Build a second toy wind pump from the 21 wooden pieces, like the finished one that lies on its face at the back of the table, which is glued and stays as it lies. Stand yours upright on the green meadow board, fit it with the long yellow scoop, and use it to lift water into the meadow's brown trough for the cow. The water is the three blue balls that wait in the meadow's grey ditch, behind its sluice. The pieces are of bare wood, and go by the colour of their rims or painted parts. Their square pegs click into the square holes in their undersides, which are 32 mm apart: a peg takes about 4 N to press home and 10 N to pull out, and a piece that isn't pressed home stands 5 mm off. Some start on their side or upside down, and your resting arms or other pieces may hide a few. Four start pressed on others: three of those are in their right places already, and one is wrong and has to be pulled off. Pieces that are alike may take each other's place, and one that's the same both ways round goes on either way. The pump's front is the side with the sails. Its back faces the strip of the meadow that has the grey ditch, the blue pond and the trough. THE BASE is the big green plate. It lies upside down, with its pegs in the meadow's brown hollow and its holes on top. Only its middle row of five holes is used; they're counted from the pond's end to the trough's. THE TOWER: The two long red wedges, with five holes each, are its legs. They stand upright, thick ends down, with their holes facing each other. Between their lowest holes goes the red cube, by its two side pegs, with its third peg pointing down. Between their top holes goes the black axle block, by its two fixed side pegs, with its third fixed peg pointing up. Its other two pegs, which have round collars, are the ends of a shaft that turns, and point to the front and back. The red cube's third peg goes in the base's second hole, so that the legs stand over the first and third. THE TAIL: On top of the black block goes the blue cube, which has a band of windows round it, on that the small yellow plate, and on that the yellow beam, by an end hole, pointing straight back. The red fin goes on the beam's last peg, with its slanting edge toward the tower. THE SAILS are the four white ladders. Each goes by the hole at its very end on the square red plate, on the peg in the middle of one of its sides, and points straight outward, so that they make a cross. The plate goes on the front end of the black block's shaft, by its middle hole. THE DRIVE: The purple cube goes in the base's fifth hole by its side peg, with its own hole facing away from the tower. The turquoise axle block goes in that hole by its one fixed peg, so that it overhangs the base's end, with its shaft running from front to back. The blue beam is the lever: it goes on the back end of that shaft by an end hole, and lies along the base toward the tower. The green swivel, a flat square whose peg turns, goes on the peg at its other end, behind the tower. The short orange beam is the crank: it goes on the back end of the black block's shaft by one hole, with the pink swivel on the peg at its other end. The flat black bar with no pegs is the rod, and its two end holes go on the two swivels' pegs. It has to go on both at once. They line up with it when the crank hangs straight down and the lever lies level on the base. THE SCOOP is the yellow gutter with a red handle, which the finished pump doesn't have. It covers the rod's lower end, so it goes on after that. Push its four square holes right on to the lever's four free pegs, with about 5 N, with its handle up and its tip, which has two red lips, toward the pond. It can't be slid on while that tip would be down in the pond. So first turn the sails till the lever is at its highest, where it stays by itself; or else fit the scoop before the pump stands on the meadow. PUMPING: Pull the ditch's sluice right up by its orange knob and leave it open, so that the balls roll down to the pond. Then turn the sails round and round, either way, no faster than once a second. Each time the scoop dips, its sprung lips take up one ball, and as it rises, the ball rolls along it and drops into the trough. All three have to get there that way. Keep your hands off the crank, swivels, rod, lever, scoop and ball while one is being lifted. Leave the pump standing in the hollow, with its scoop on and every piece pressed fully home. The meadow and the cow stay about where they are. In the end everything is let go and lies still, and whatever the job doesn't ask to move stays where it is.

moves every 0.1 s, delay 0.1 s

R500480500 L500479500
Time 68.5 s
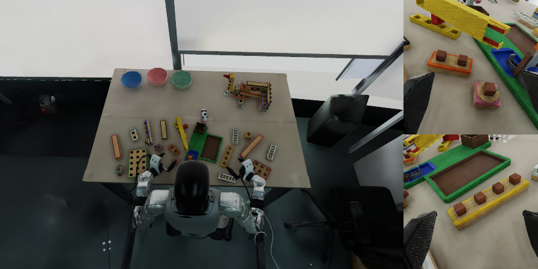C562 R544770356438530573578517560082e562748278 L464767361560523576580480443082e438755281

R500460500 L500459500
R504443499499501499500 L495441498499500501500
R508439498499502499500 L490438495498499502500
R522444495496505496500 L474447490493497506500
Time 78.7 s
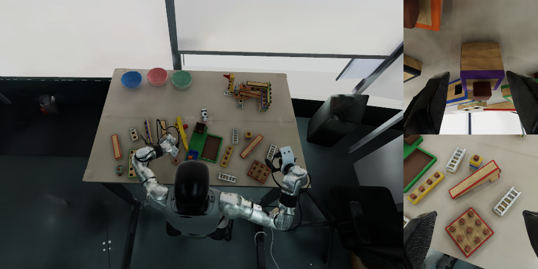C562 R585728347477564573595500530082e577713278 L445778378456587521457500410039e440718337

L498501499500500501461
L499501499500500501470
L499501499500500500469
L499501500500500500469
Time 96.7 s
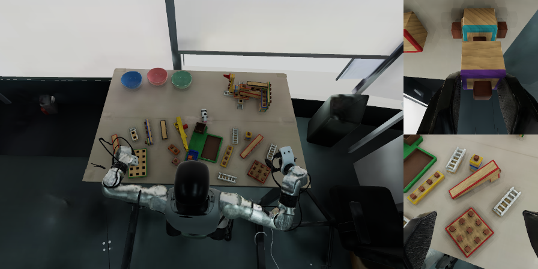C562 R585728347477564573595500530082e577713278 L396767345452587493518502402031e418708306

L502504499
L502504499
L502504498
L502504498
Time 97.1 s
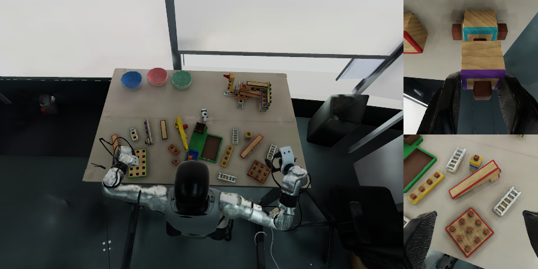C562 R585728347477564573595500530082e577713278 L396767345452587493518503402031e418708306

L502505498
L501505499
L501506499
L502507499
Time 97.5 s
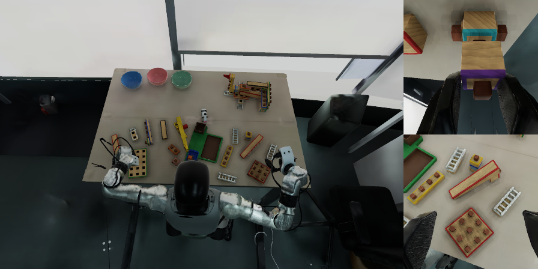C562 R585728347477564573595500530082e577713278 L396767345452587493519503402031e418708306

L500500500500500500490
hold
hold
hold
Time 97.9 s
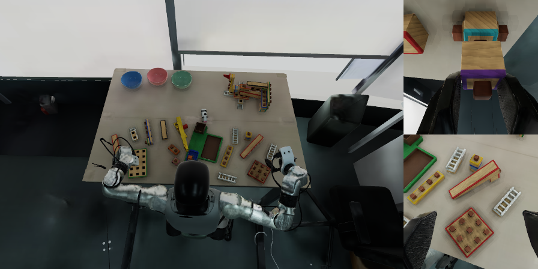C562 R585728347477564573595500530082e577713278 L396767345452587494519503402031e418708306

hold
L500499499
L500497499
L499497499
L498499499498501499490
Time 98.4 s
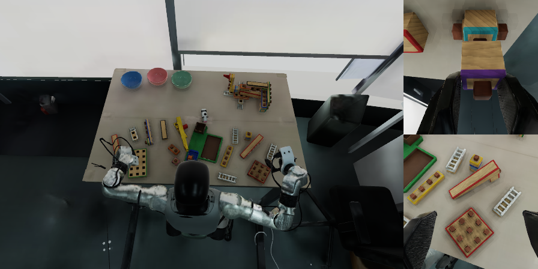C562 R585728347477564573595500530082e577713278 L396767345452587493519503402031e418708306

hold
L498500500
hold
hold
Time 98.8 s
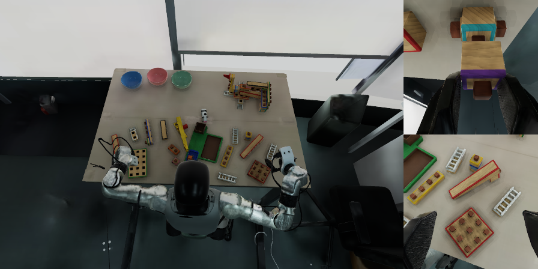C562 R585728347477564573595500530082e577713278 L395766344452588492518501402031e418708306

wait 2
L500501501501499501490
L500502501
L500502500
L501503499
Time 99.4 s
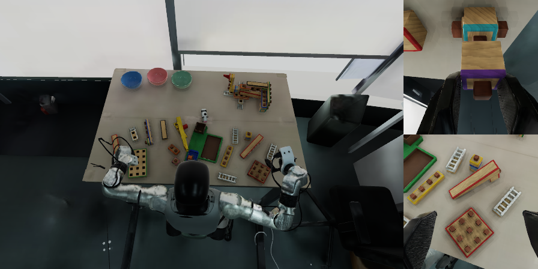C562 R585728347477564573595500530082e577713278 L395767345452587493519502402031e418708306

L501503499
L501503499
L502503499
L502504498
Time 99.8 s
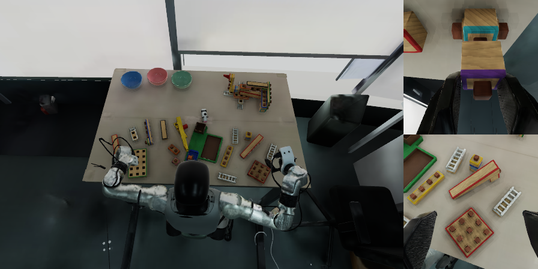C562 R585728347477564573595500530082e577713278 L395767345452587493519503402031e418708306

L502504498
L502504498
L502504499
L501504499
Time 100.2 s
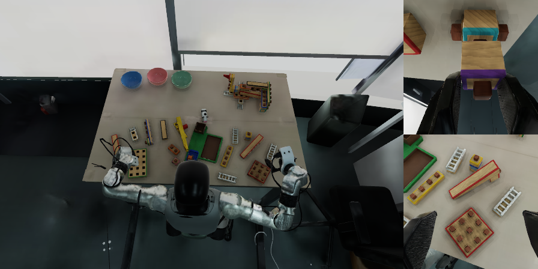C562 R585728347477564573595500530082e577713278 L396768345452587493519503402031e418709307

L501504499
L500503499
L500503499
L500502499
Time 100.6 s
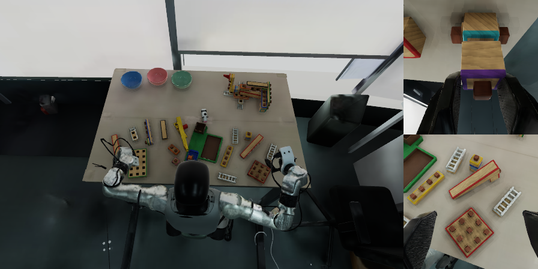C562 R585728347477564573595500530082e577713278 L396769345452587493519503402031e418709307

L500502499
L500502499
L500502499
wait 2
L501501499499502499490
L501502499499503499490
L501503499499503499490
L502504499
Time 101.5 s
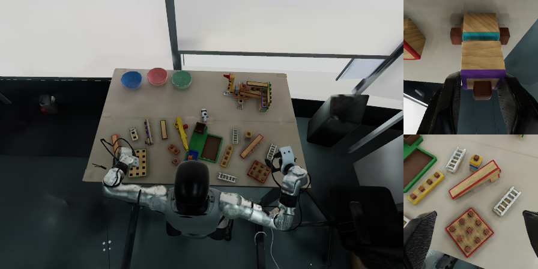C562 R585728347477564573595500530082e577713278 L396769345452587494517502402031e418709307

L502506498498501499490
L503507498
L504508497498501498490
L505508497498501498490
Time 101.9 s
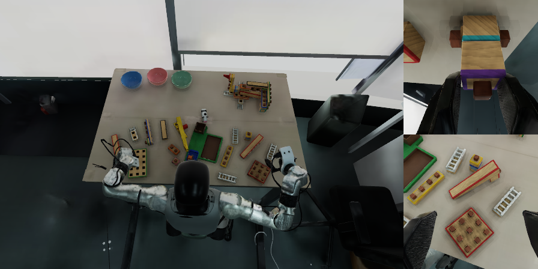C562 R585728347477564573595500530082e577713278 L396770345452587494517502401031e418709307

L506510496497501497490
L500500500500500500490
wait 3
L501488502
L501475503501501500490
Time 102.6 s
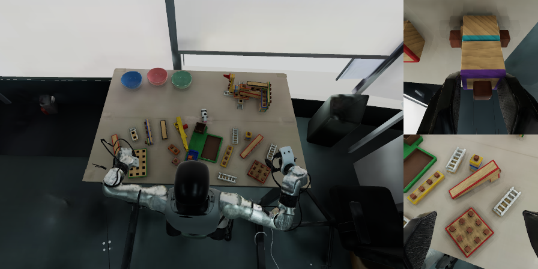C562 R585728347477564573595500530082e577713278 L396770344452588493517502401031e418709307

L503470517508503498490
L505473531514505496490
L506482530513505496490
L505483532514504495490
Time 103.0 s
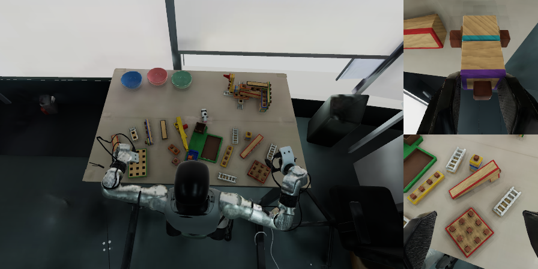C562 R585728347477564573595500530082e577713278 L398761351456590504513511401031e418707306

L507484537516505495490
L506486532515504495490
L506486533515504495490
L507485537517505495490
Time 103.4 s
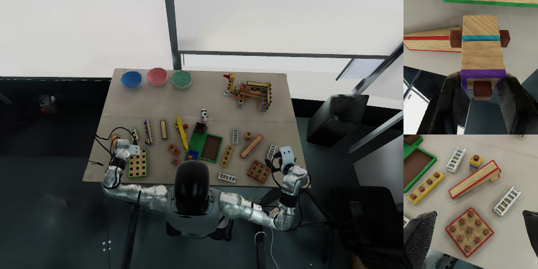C562 R585728347477564573595500530082e577713278 L401758361463591519509524403031e418707308

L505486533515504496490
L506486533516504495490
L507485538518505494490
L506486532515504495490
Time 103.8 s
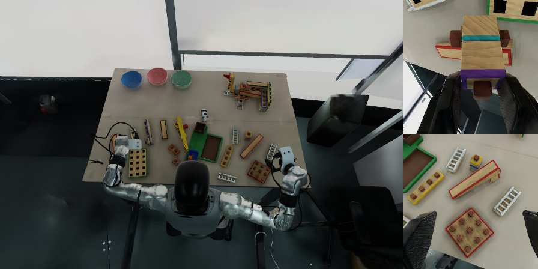C562 R585728347477564573595500530082e577713278 L404756373471588537505540409031e419708310

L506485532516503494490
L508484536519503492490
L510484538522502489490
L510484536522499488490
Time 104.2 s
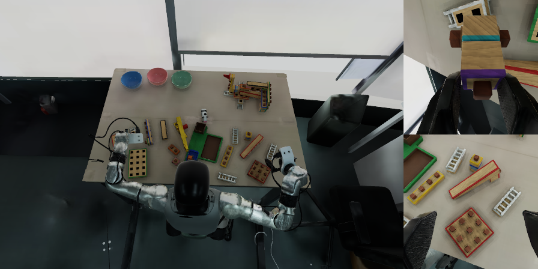C562 R585728347477564573595500530082e577713278 L407753384481582554506556417031e420710313

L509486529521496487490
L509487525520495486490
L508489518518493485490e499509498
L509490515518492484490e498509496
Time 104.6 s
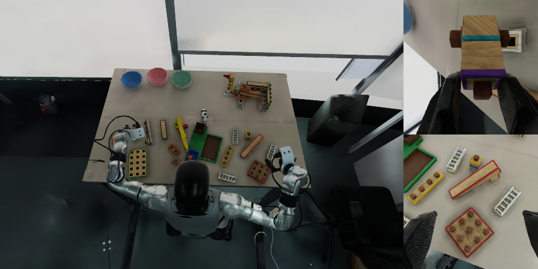C562 R585728347477564573595500530082e577713278 L411753391491573568521568430031e420713314

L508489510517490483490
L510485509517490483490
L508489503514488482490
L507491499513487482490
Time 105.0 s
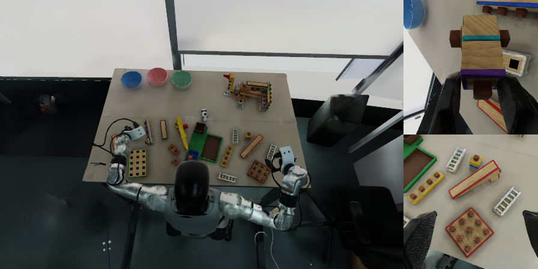C562 R585728347477564573595500530082e577713278 L413754392495564577544570444031e419715312

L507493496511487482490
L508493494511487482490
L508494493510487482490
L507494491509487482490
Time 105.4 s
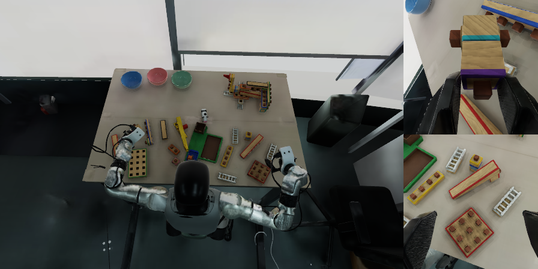C562 R585728347477564573595500530082e577713278 L414756388494558581567563460031e418714308

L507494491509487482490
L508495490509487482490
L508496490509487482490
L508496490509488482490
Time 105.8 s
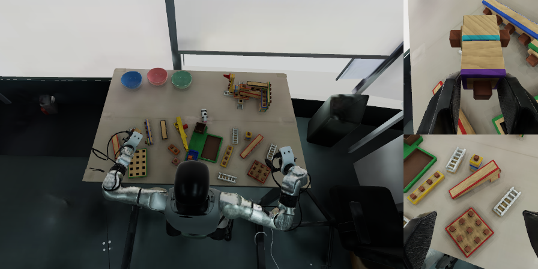C562 R585728347477564573595500530082e577713278 L415759383492556583584548476031e417712304

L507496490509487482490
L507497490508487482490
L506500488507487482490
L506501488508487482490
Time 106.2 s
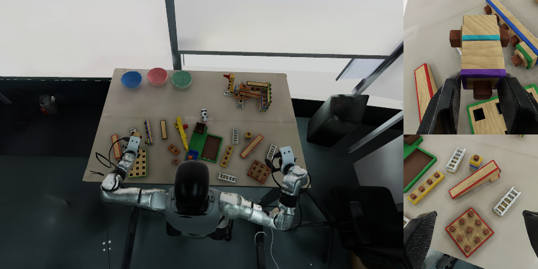C562 R585728347477564573595500530082e577713278 L417761377490553584595530493031e417709302

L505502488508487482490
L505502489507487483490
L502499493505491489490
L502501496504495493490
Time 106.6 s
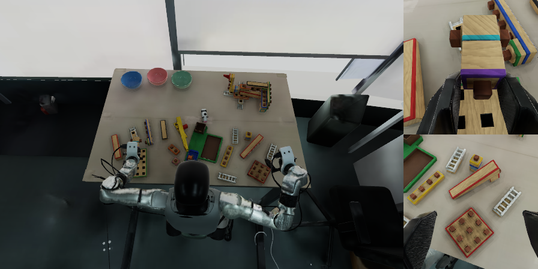C562 R585728347477564573595500530082e577713278 L418764372487551585599510509031e417709301

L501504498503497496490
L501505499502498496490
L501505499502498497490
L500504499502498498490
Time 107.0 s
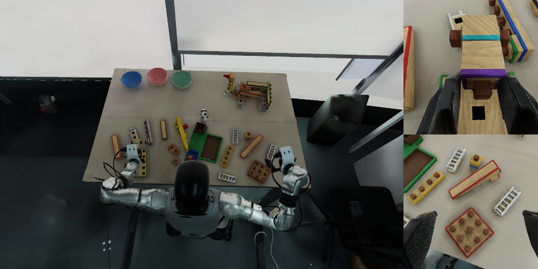C562 R585728347477564573595500530082e577713278 L419766371487550585599504512031e417711301

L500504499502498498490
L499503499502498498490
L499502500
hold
